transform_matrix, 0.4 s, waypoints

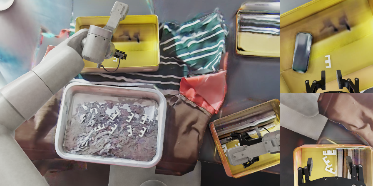R 214 -215 101, -17 37 -91, 91 41 0, 69. L 513 201 77, 27 -6 -96, -24 -97 0, 22. Camera 186 86 1000, 21 2 -98, 8 -100 0
right matrix: -0.378 0.910 -0.170 0.214 0.833 0.414 0.367 -0.215 0.404 -0.003 -0.915 0.101; gripper: 0.069
left matrix: 0.933 -0.242 0.267 0.513 -0.233 -0.970 -0.064 0.201 0.274 -0.002 -0.962 0.077; gripper: 0.022

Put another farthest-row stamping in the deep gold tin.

right matrix: -0.378 0.910 -0.169 0.214 0.833 0.414 0.367 -0.215 0.404 -0.002 -0.915 0.101; gripper: 0.070
left matrix: 0.911 -0.313 0.267 0.482 -0.302 -0.950 -0.083 0.200 0.280 -0.005 -0.960 0.104; gripper: 0.023
